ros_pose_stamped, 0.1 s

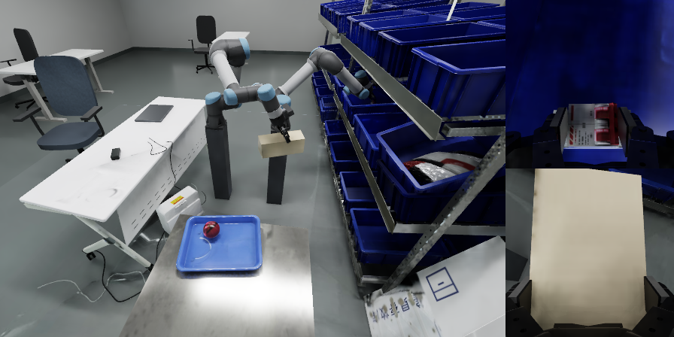R 476 277 215, -15 40 -91, 94 35 0, 79. L -419 1019 96, -12 63 -77, 98 18 0, 39. Camera 1552 232 845, -78 -10 -62, -12 99 0
right_pose: {position: {x: 0.4758, y: 0.2770, z: 0.2151}, orientation: {x: -0.558, y: -0.801, z: -0.125, w: 0.178}}
right_gripper: {position: 0.0794}
left_pose: {position: {x: -0.4188, y: 1.0187, z: 0.0965}, orientation: {x: -0.604, y: -0.720, z: -0.218, w: 0.264}}
left_gripper: {position: 0.0387}

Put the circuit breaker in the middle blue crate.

right_gripper: {position: 0.0398}
left_pose: {position: {x: -0.4193, y: 1.0225, z: 0.0794}, orientation: {x: -0.608, y: -0.724, z: -0.207, w: 0.251}}
left_gripper: {position: 0.0067}
